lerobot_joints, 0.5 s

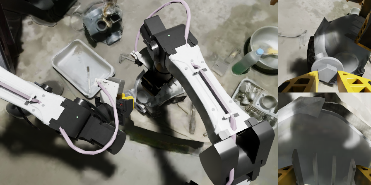R joints 55 129 118 -80 1 -22, 253 27 462, 0 -1 -100, 98 -22 0, 65. L joints -86 79 38 -32 -51 -95, 147 90 461, 79 -14 -59, 11 -92 37, 21. Camera 39 -24 1064, 23 14 -96, 52 -85 0
{"right_j1.pos": 54.8, "right_j2.pos": 129.2, "right_j3.pos": 118.4, "right_j4.pos": -79.8, "right_j5.pos": 0.8, "right_j6.pos": -22.1, "right_grip.pos": 70, "left_j1.pos": -86.3, "left_j2.pos": 79.0, "left_j3.pos": 38.4, "left_j4.pos": -32.0, "left_j5.pos": -51.1, "left_j6.pos": -94.8, "left_grip.pos": 22}

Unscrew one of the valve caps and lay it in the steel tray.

{"right_j1.pos": 54.8, "right_j2.pos": 129.2, "right_j3.pos": 118.7, "right_j4.pos": -80.0, "right_j5.pos": 0.8, "right_j6.pos": -24.5, "right_grip.pos": 26, "left_j1.pos": -79.7, "left_j2.pos": 55.3, "left_j3.pos": 28.6, "left_j4.pos": -42.9, "left_j5.pos": -41.6, "left_j6.pos": -85.9, "left_grip.pos": 0}
